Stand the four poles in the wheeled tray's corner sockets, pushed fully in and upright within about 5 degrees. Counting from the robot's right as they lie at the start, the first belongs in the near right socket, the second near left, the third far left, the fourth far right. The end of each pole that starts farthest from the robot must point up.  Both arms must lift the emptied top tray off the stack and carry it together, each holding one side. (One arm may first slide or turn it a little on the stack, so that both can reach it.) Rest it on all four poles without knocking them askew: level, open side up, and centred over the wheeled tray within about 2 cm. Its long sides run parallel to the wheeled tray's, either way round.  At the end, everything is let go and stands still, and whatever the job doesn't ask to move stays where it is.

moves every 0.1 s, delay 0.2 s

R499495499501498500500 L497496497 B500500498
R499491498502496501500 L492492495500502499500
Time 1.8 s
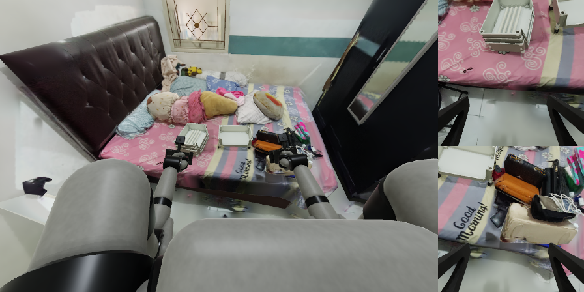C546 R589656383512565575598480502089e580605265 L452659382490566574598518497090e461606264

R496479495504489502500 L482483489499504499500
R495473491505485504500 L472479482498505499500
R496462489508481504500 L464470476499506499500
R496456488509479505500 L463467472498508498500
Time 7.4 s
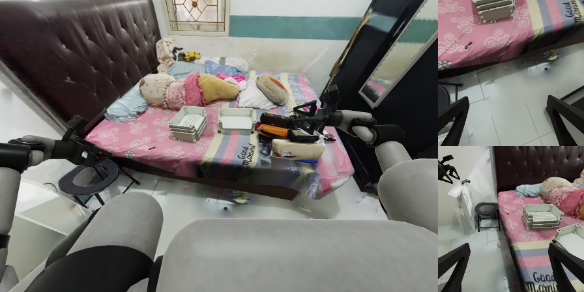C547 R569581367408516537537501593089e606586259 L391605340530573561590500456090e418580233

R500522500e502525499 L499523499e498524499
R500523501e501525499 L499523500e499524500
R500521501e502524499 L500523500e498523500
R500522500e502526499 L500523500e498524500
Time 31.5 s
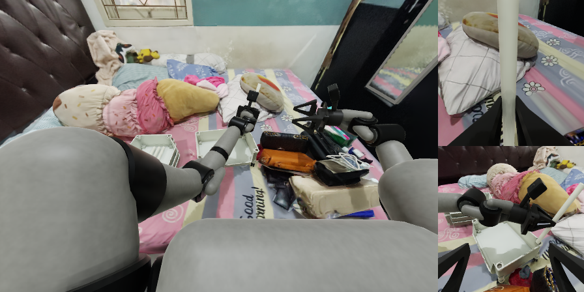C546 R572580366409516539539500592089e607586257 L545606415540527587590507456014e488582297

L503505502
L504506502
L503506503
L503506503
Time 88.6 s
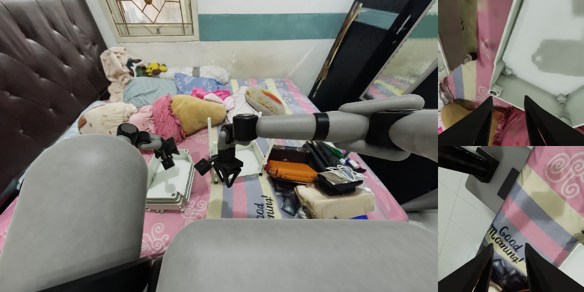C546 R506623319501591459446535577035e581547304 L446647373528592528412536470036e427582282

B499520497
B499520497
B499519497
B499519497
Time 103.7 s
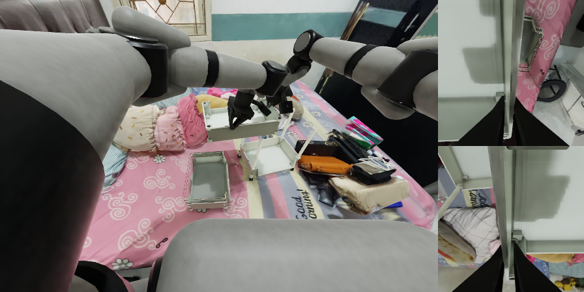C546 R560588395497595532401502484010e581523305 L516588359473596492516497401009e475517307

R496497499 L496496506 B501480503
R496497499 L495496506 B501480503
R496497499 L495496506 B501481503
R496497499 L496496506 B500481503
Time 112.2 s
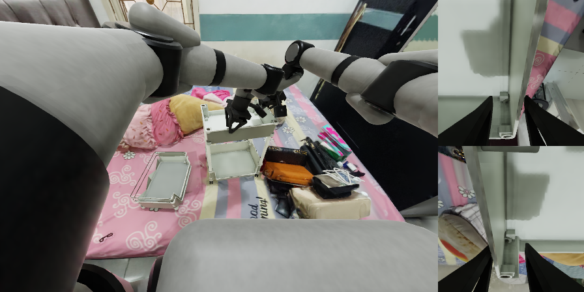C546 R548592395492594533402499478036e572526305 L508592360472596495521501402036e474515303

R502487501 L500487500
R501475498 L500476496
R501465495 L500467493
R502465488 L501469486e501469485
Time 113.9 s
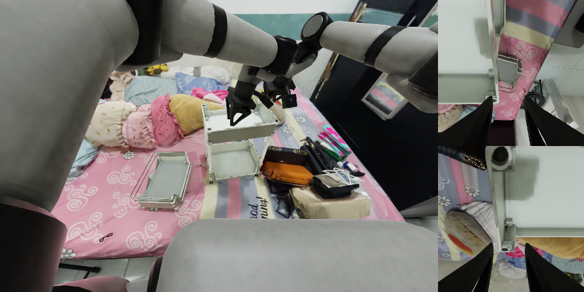C547 R553583388493594533402500480036e582521299 L511583353472596495520500402036e475508298

hold
hold
hold
hold
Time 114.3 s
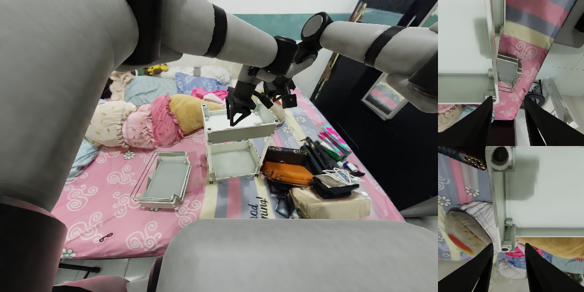C547 R553583388493594533402500480036e582521299 L511583353472596495520500402036e475508298

hold
hold
hold
hold
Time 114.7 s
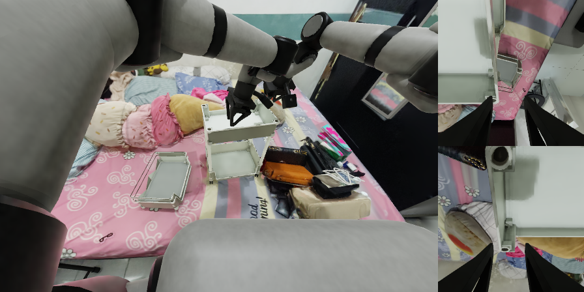C547 R553583388493594533402500480036e582521299 L511583353472596495520500402036e475508298

hold
hold
hold
hold
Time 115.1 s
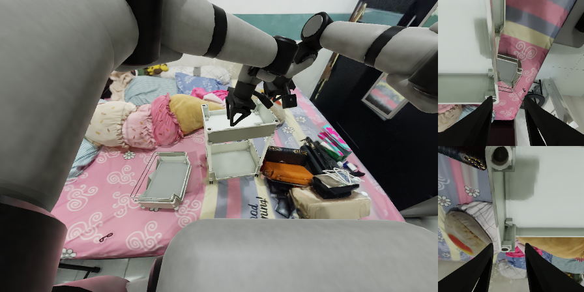C547 R553583388493594534402500480036e582521299 L511583353472596495520500402036e475508298

done
